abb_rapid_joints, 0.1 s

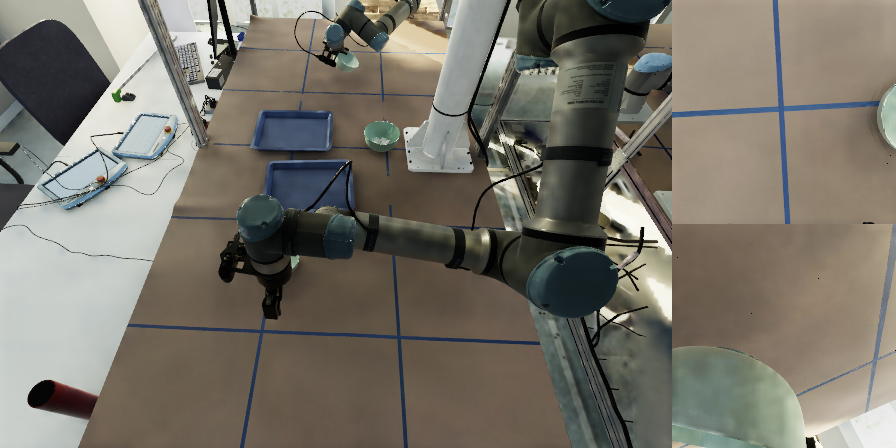R joints 39 -74 109 -132 85 -14, 437 -550 141, 0 -80 -60, 91 -25 33, 5. L joints -90 -93 -94 -86 -136 0, 525 790 249, 3 0 -100, -6 -100 0, 87. Camera 382 1126 999, 2 -59 -81, -100 -3 0
T_ROB_R: MoveAbsJ [38.8,-73.9,109.3,-132.4,85.0,-14.0], vmax, fine, tool0;
T_ROB_R: g_MoveTo 5.3;
T_ROB_L: MoveAbsJ [-90.1,-93.5,-94.3,-85.9,-136.2,0.4], vmax, fine, tool0;
T_ROB_L: g_MoveTo 87.5;

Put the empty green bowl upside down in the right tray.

T_ROB_R: MoveAbsJ [37.0,-75.3,113.8,-133.4,79.8,-3.6], vmax, fine, tool0;
T_ROB_R: g_MoveTo 0.0;
